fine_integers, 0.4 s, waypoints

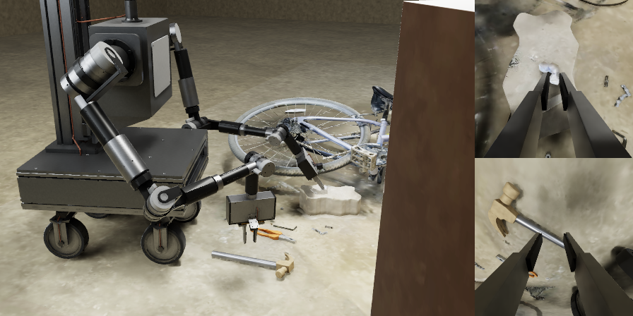R 409 -192 130, -3 10 -99, -94 -35 -1, 26. L 663 314 120, 58 5 -82, 8 -100 0, 12. Camera 535 -1711 970, -10 93 -34, 99 11 0
40950,-19163,13035,-25206,17570,1288,2618,66332,31403,11981,-29670,-1169,-9449,1156

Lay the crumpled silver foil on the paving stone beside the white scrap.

41019,-19547,12893,-25170,17702,1322,2674,68076,32219,10534,-29476,-1965,-9434,1203
